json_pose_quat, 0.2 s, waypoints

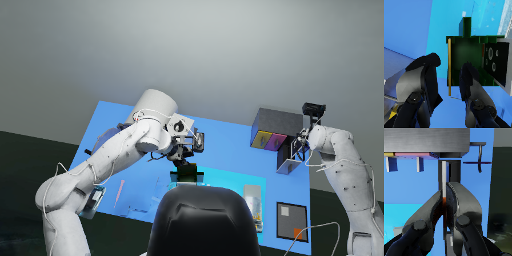R 545 -410 267, 50 -7 -86, -15 -99 0, 3. L 449 32 216, 2 -51 -86, -100 -3 0, 19. Camera 64 4 1167, 48 2 -87, 5 -100 1
{"right": {"position": [0.545, -0.410, 0.267], "rotation": [0.019, 0.962, -0.071, 0.263], "gripper": 0.003}, "left": {"position": [0.449, 0.032, 0.216], "rotation": [0.183, 0.692, -0.672, 0.189], "gripper": 0.019}}

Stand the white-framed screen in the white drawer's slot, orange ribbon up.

{"right": {"position": [0.542, -0.412, 0.248], "rotation": [0.020, 0.962, -0.071, 0.261], "gripper": 0.000}, "left": {"position": [0.449, 0.032, 0.215], "rotation": [0.181, 0.693, -0.671, 0.190], "gripper": 0.020}}
